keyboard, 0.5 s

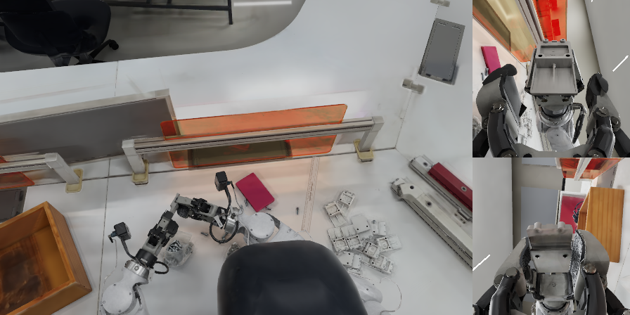R -186 1012 429, -94 -13 32, -11 99 9, 45. L -212 1014 381, 44 -4 90, 10 -99 -9, 71. Camera 1257, -2 87 50, 100 2 0

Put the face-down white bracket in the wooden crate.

R> x45 L> d4 r1 w9 x41
